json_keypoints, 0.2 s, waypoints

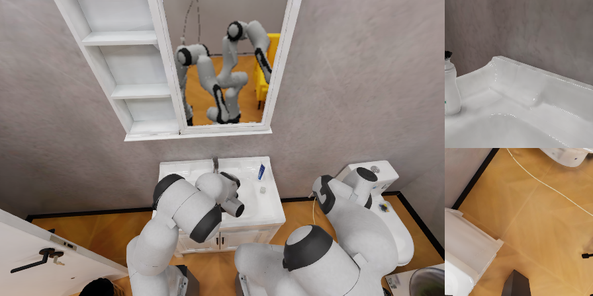R 214 -579 262, 0 0 -100, -82 -57 0, 78. L 431 16 97, 68 58 -45, 65 -76 1, 64. Camera -122 -40 1116, 65 -4 -76, -7 -100 0
{"right": {"points": [213.2, -579.2, 381.6, 253.9, -551.2, 261.8, 173.5, -607.3, 261.5]}, "left": {"points": [349.3, -54.0, 150.6, 458.2, -16.0, 97.4, 403.6, 47.5, 96.8]}}

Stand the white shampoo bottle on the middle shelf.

{"right": {"points": [213.2, -579.3, 381.6, 253.6, -551.4, 261.8, 173.6, -607.2, 261.5]}, "left": {"points": [368.8, -32.6, 145.8, 472.4, 19.2, 93.4, 410.5, 75.4, 93.2]}}
